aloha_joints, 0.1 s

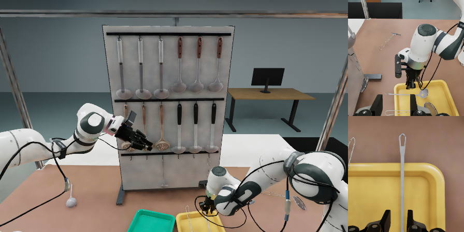R joints 21 9 16 -137 -20 156 45, 433 -195 114, 21 3 -98, 16 -99 0, 25. L joints -44 -21 12 -120 -49 126 76, 424 128 554, 6 -82 -57, -100 -6 -2, 37. Camera -394 -2 1057, 92 1 -38, 2 -100 0
[-0.763, -0.358, 0.202, -2.086, -0.859, 2.192, 1.323, 0.42, 0.371, 0.165, 0.275, -2.398, -0.343, 2.722, 0.791, 0.28]

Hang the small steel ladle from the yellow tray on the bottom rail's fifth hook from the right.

[-0.780, -0.378, 0.222, -2.099, -0.901, 2.144, 1.361, 0.42, 0.371, 0.165, 0.275, -2.398, -0.343, 2.722, 0.791, 0.28]
